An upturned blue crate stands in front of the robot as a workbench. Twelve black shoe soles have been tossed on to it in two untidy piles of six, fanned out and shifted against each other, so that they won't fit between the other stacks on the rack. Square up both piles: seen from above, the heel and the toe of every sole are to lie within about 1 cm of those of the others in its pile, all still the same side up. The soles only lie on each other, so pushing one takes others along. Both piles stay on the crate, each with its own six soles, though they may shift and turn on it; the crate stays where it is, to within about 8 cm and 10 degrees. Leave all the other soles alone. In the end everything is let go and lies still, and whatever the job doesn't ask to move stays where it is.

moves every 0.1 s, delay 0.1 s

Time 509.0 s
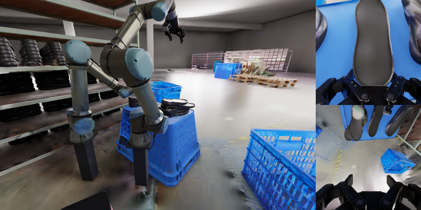C519 R540473509530572563423480560088 L490614525530593523559501420087

L519501512
L517501511
L510501506500500500481
L504501502500500500481
L499493499500500500462
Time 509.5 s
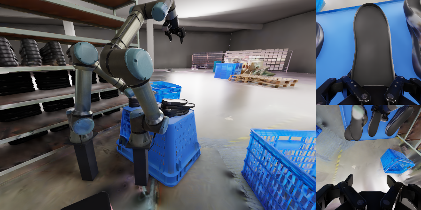C519 R540473509530572563423480560088 L496614529530593523559501420085

L499485500500500500464
L496465503499500500464
L495450506499501500464
L490441509499501501490
L488442510499502502490
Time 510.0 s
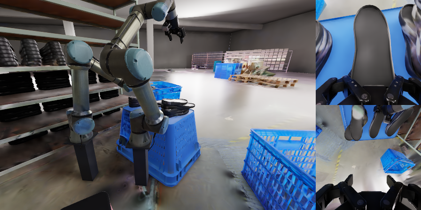C519 R540473509530572563423480560088 L493599530529593521559500419084

L476457521498503503490
L467472529497505504490
L458488535496505505490
L458491535496506505490
L467494528497504503490
